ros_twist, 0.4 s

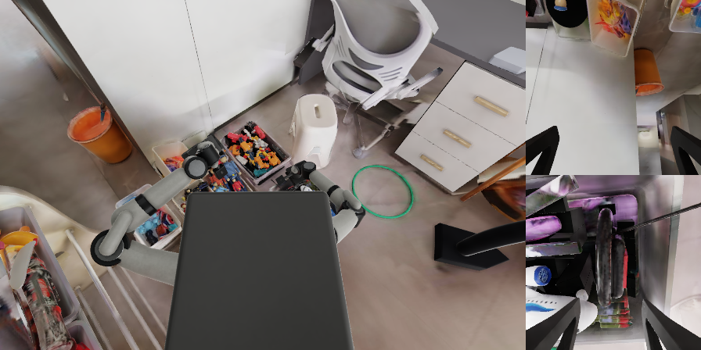R 502 -186 210, -1 0 -100, 89 46 -1, 51. L 392 225 633, 49 49 -72, -72 70 -1, 89. Camera -164 0 1392, 52 -1 -86, 0 -100 1

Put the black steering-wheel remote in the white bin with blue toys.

right_twist: {linear: {x: -0.001, y: 0.001, z: -0.006}, angular: {x: 0.00, y: 0.00, z: 0.00}}
right_gripper: {position: 0.052}
left_twist: {linear: {x: 0.000, y: -0.002, z: -0.003}, angular: {x: 0.00, y: 0.00, z: 0.00}}
left_gripper: {position: 0.089}
